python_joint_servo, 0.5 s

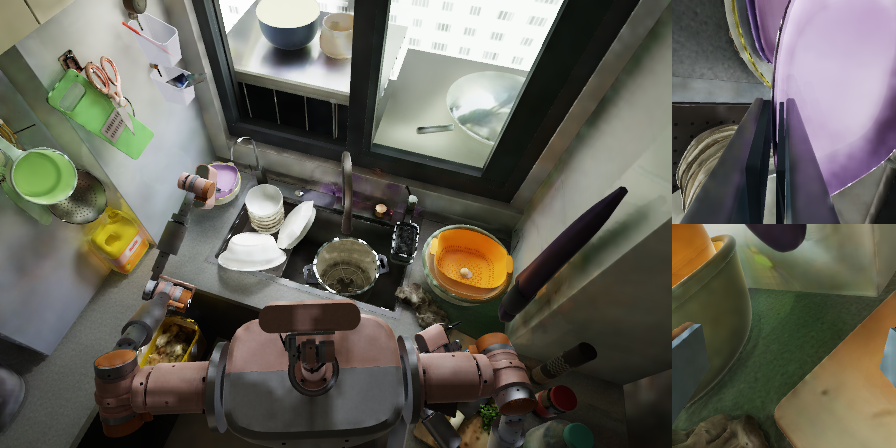R joints 72 -81 -125 -118 -78 99 108, 201 -454 287, 46 -84 -28, -86 -33 -40, 77. L joints -135 -83 115 -74 -15 80 -104, 755 367 366, 55 -6 -83, 82 -12 55, 3. Camera -173 -20 1507, 56 -4 -83, -4 -100 2
right.servo_j([1.255, -1.421, -2.174, -2.062, -1.364, 1.721, 1.883])
right.gripper.move(0.077)
left.servo_j([-2.352, -1.443, 2.003, -1.290, -0.260, 1.400, -1.811])
left.gripper.move(0.003)

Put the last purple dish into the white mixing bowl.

right.servo_j([1.216, -1.466, -1.882, -2.033, -1.347, 1.968, 1.735])
right.gripper.move(0.078)
left.servo_j([-2.529, -1.533, 1.965, -0.700, -0.183, 1.072, -1.861])
left.gripper.move(0.000)
